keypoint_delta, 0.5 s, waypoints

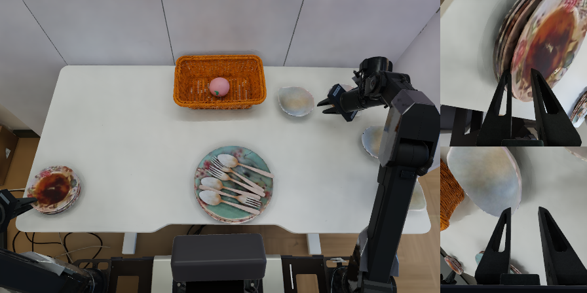R 324 777 501, -46 83 32, 68 56 -48, 27. L -521 806 205, 39 78 48, 51 -62 60, 20. Camera 856, 0 90 43, 100 0 0

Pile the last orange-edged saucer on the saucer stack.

R490517510498498502504503497 L484478478502498501497503496
